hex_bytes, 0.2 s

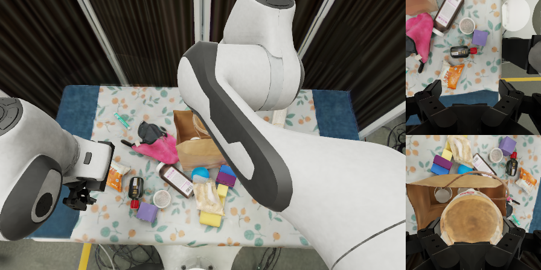R 15 568 304, -23 97 -3, -97 -23 -9, 81. L -264 597 130, -2 100 -2, -8 -2 -100, 85. Camera 898, -1 92 38, 100 2 0

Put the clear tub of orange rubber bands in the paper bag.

8107FB8208008008004B4800800800800800800001
